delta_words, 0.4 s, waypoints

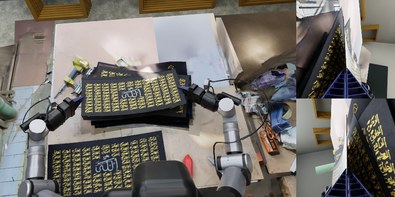R 173 1085 535, -69 35 64, 25 94 -24, 3. L -339 1075 470, 50 37 79, 20 -93 31, 3. Camera 1201, 0 92 40, 100 0 0

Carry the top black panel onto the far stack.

R right 1 down 6 away 9 tipnear 1 close 3 L right 1 down 7 away 9 tipnear 1 close 3
